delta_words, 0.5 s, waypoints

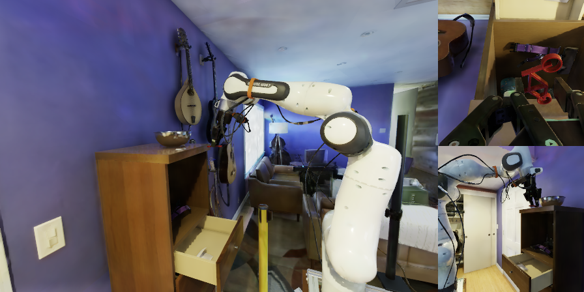R -24 93 866, -37 92 10, -34 -3 -94, 38. Camera 702, 0 12 99, 100 4 0

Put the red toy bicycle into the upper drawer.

R left 8 down 209 near 53 tipaway 1 cw 10 tipright 1 close 38
